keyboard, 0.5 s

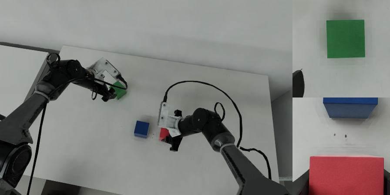R 79 699 168, -41 91 6, 19 2 98, 48. L -154 646 336, 30 93 23, 68 -4 -73, 87. Camera 749, 0 91 41, 100 0 0

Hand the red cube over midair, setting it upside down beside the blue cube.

R> a11 f5 w3 i1 x42 L> z2
